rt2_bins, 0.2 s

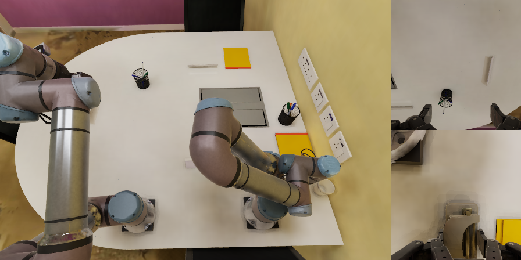R 130 -461 21, 10 0 -100, 100 0 10, 50. L 380 429 476, 49 -1 -87, 3 100 0, 87. Camera -160 11 1043, 51 0 -86, -2 -100 -1

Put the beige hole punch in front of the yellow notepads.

0 128 128 128 128 128 128 48 128 128 128 128 128 128 1
